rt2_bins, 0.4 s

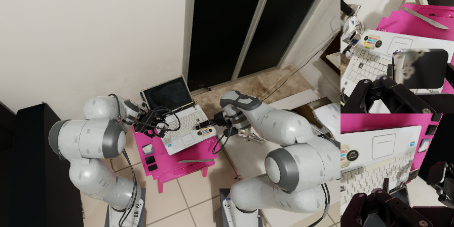R 362 -98 358, -1 72 -69, -46 61 64, 83. L 363 106 315, -16 -74 -65, -69 56 -46, 77. Camera -190 40 1388, 53 3 -85, 1 -100 -2

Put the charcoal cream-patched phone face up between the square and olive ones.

0 136 130 123 71 126 130 15 135 169 109 178 109 105 150
